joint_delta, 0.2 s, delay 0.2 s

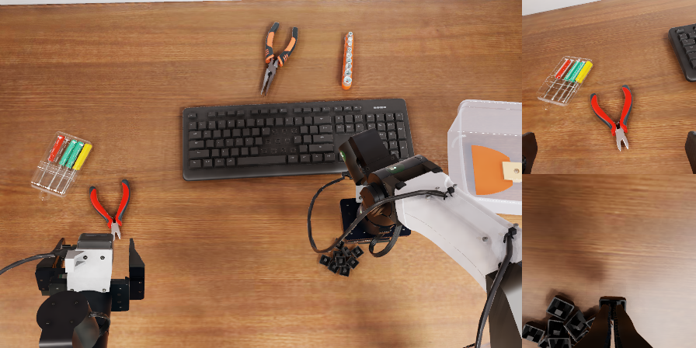R joints 21 94 52 -46 1 19, 253 -155 39, 3 -1 -100, 4 -100 1, 4. L joints -1 1 9 -32 -5 9, 214 263 134, 90 9 -43, 1 -98 -18, 94. Camera 27 35 897, 36 -2 -93, -3 -100 1

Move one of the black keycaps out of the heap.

R497542520504488513497 L500500500500500500501
